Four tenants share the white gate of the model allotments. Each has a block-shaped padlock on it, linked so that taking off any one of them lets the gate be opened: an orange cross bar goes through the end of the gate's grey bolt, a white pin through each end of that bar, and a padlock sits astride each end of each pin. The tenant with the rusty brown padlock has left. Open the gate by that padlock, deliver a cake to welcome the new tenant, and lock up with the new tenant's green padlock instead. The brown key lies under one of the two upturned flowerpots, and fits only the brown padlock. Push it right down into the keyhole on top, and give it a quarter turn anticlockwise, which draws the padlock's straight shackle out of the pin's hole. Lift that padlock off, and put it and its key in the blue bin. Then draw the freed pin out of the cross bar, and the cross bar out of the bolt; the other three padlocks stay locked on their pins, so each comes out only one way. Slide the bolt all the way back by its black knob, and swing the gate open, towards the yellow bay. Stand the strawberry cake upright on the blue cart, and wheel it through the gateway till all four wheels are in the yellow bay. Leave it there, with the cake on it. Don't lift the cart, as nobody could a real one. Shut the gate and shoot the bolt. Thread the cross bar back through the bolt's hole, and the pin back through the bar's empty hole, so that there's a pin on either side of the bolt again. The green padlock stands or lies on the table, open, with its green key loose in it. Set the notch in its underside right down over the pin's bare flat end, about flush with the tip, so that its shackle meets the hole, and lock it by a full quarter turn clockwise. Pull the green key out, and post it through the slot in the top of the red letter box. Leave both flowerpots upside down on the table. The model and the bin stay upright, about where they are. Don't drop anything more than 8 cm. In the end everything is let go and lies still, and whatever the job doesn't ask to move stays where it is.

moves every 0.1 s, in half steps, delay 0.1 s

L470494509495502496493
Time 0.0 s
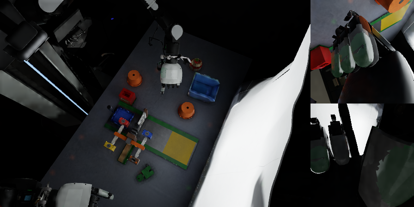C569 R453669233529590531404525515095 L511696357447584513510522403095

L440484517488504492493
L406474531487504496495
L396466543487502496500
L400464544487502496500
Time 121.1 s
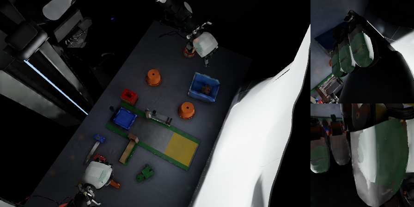C569 R443708249455587522456500410021 L558691387487598488567500426086

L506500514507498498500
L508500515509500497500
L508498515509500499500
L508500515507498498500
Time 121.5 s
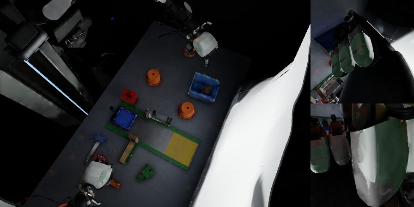C569 R443708249455587522456500410021 L558692387486598488567500426086

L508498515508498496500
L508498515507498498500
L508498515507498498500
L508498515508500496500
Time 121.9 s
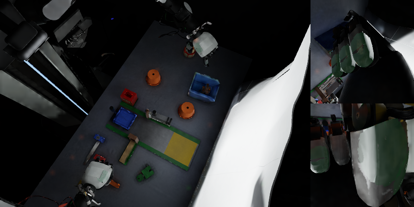C569 R443708249455587522456500410021 L558692387486598488567500426086

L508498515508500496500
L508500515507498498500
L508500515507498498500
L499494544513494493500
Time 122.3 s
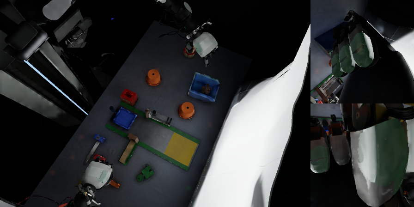C569 R443708249455587522456500410021 L558692387487598488567500426086

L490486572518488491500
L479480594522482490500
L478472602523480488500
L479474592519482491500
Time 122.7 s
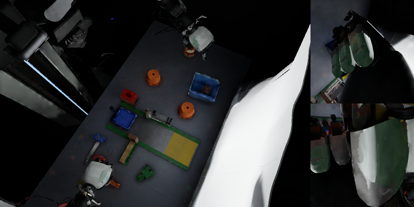C569 R443708249455587522456500410021 L555691399493600494573501432086

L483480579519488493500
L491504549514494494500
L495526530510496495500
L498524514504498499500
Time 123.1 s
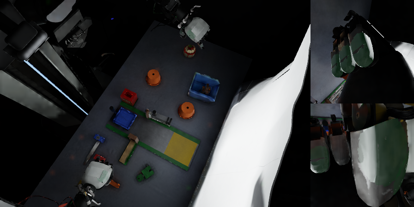C569 R443708249455587522456500410021 L553688410500600501578501437086

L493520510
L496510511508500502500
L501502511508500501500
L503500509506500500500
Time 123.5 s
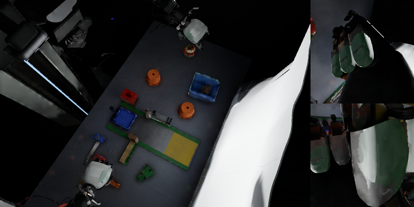C569 R443708249455587522456500410021 L552691411499600500579501438086

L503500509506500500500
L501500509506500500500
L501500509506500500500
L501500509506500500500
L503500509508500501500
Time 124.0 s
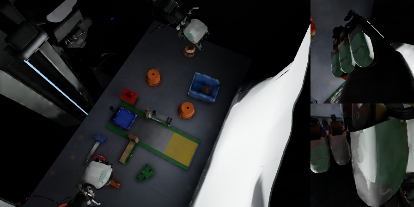C569 R443708249455587522456500410021 L552691411499600500579501438086

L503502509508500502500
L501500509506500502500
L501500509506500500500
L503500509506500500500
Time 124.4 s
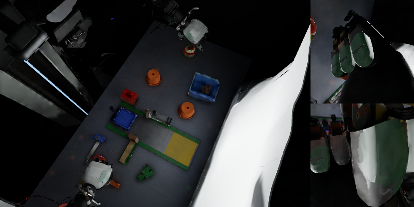C569 R443708249455587522456500410021 L551692411499600500579501439086

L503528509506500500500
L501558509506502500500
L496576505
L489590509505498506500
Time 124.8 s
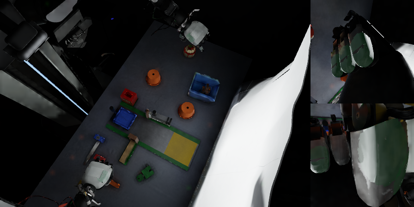C569 R443708249455587522456500410021 L554695410502600501578499438086

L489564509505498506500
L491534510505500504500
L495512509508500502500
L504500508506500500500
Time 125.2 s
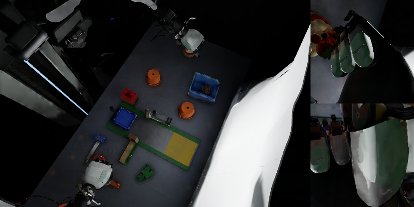C569 R443708249455587522456500410021 L551706411499600500579501439086

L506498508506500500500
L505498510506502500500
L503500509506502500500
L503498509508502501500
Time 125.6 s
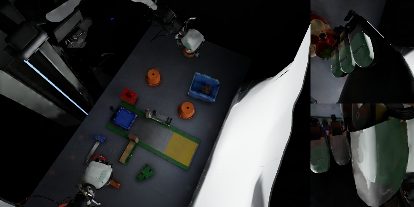C569 R443708249455587522456500410021 L551705410499600500579500439086

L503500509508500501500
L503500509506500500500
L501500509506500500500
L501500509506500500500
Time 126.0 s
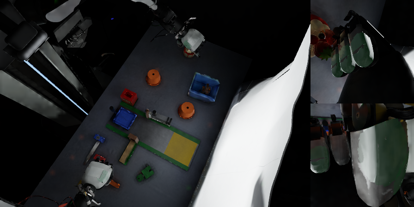C569 R443708249455587522456500410021 L551705410500600500579500438086

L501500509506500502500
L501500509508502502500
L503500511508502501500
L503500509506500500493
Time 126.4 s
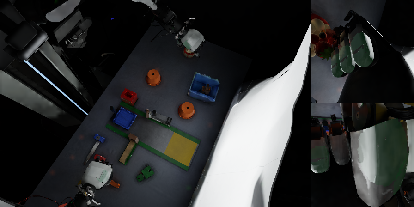C569 R443708249455587522456500410021 L551706410499600500579501438086

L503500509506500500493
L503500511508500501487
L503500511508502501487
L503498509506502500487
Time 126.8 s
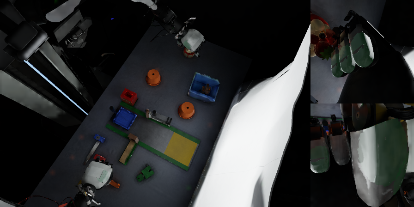C569 R443708249455587522456500410021 L551706410500600500579501438081

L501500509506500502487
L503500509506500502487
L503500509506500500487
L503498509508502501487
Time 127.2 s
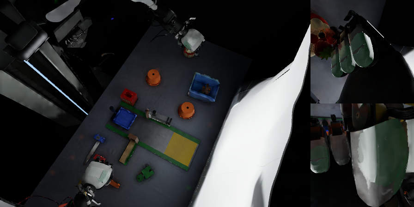C569 R443708249455587522456500410021 L551705410499600500579500439062

L503500509508502501487
L503500509506500500487
L503500511506500500487
L503500511508500501493
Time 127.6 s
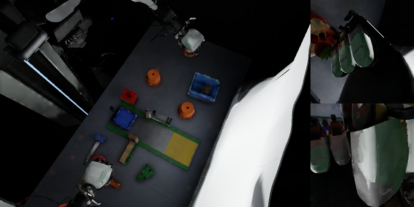C569 R443708249455587522456500410021 L551705410499600500579500438055

L503500509508500501493
L501474509506500500493
L501448509506500500490
L507428511506502500490
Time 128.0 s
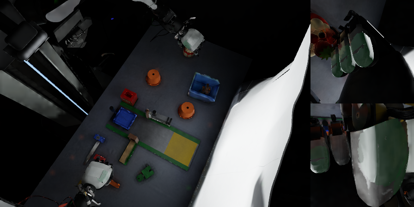C569 R443708249455587522456500410021 L550704410498600500579501439055

L513418511509502499490
L518440510510504495490
L514466509510502495490
L508488509509502499490
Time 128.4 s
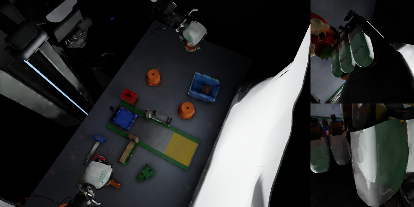C569 R443708249455587522456500410021 L552693410500600500579500438055

L501500511508500502490
L501500511506500502490
L503500509506500500490
L503500509508500501490
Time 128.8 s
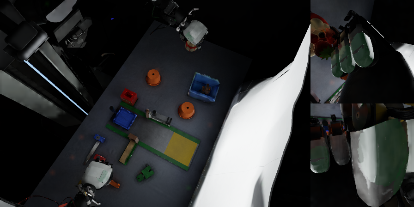C569 R443708249455587522456500410021 L552692410500600500579500439055

L501500511506500500490
L501500509506500500490
L503500509506502500490
L501500511508502501490
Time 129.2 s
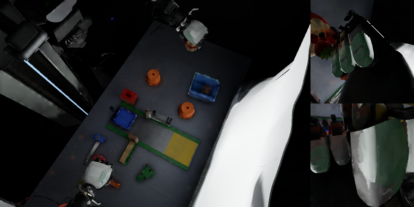C569 R443708249455587522456500410021 L552692410500600500579500439055

L503500509508500501490
L503500509506500502490
L503500509506500500490
L503500511508502501490
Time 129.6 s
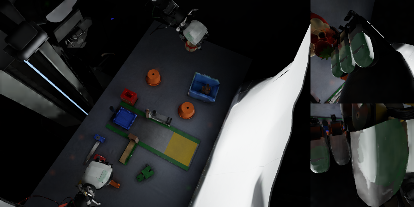C569 R443708249455587522456500410021 L552692410500600500579500439055

L501500511508500501490
L503500511506500500490
L503498509506500500490
L501500509506500500490
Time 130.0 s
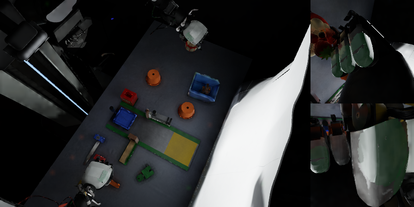C569 R443708249455587522456500410021 L552692410500600500579500438055

L489474494506506502490
L477448480508512502490
L467432460509518499490
L463424446508522494490
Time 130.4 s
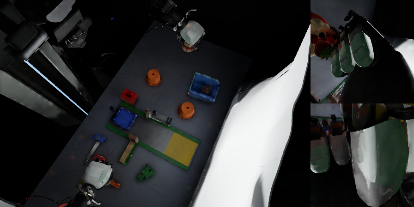C569 R443708249455587522456500410021 L546690407497600500576503435055

L446444426506522495490
L434464416505522497490
L424480409503522499490
L420486409503522499490
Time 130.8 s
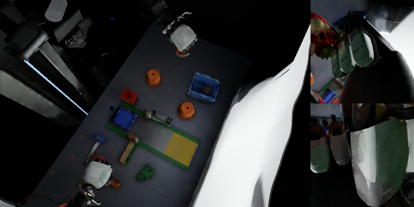C569 R443708249455587522456500410021 L535683392500600502565501424055

L418490407503522499490
L416492406504522499490
L413494403503524503490
L407496401502528507490
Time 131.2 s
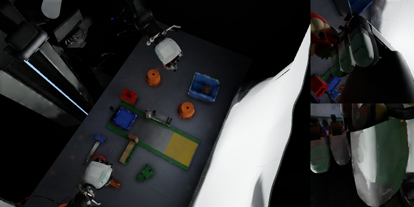C569 R443708249455587522456500410021 L519682372501600502553501415055

L413498405503532509490
L418500409505536510490
L439500428508530507490
L456502446513522506490
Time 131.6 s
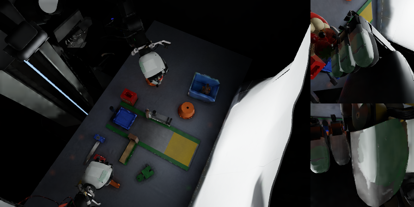C569 R443708249455587522456500410021 L502680353494600501534503406055

L467504460514516502490
L479502466514514496490
L478502470511508497490
L480502471509506497490
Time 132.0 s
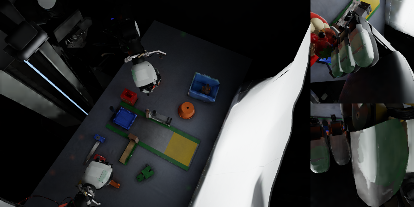C569 R443708249455587522456500410021 L494680344490599507526509404055

L481502467507506490490
L484500464507508483490
L480498456507508479490
L475496446503508478490
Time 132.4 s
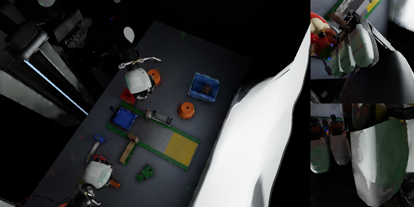C569 R443708249455587522456500410021 L489681338488599509525512404055

L464496436496510480490
L459494430492512479490
L454500427490516480490
L449508423488520484490
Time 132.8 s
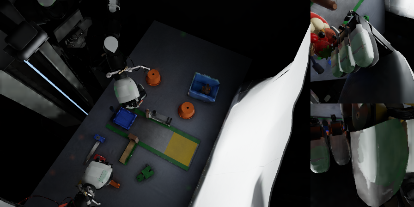C569 R443708249455587522456500410021 L480680325497600504521505402055

L453534430492522487490
L457554436495520490490
L475560454499516491490
L486556464498510493490
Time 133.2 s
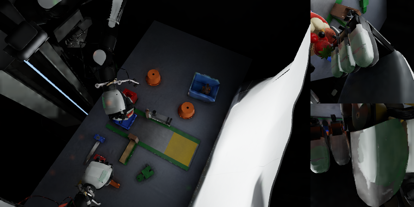C569 R443708249455587522456500410021 L469687314501600499508499400055

L498548479499504491490
L509542486499502491490
L514522490498500493490
L517504493499498491490
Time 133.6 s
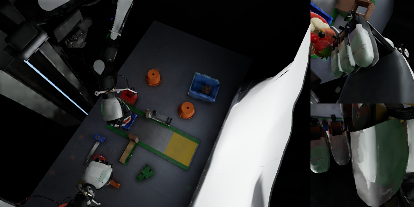C569 R443708249455587522456500410021 L466697311500600500504500400055

L518496495497498491490
L518494495496498492490
L520492496499498491490
L520494498499496491490
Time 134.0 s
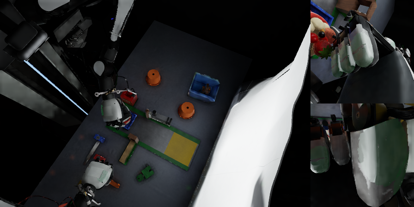C569 R443708249455587522456500410021 L466698310501600500504499400055

L520494498498496493490
L518492495496498492490
L520492496496498492490
L521494498499496491490
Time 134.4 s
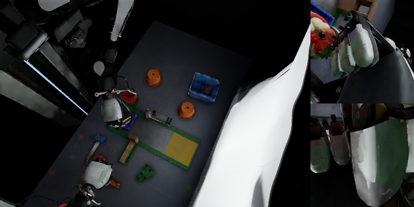C569 R443708249455587522456500410021 L466698310500600500504499400055

L521494498499496491490
L520494498498496493490
L520492496496498492490
L520492496496498492490
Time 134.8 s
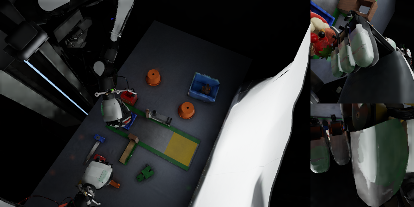C569 R443708249455587522456500410021 L466698311500600500504500400055

L522492497499498491490
L522492497499496491490
L520494498496496492490
L520494496496496492490
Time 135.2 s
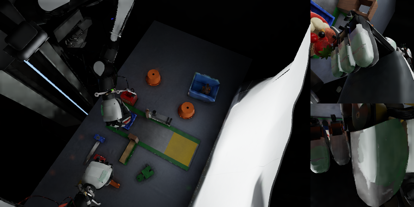C569 R443708249455587522456500410022 L466698310500600500504500400055

L522492497497498491490
L521494498499498491490
L521494498499496491490
L522492497499496491490
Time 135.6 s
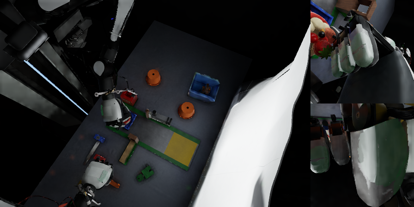C569 R443708249455587522456500410022 L466698310500600499504499400055

L522492497499496491490
L520494498496496492490
L518492495496498492490
L520492496497498491490
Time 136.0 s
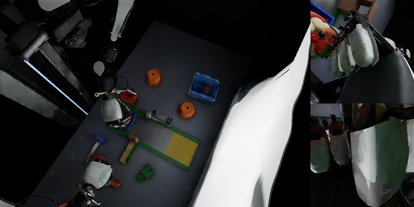C569 R443708249455587522456500410022 L466698310500600500504500400055

L521494498499498491490
L521494498499498491490
L520492498498496493529
L520492496496496492529
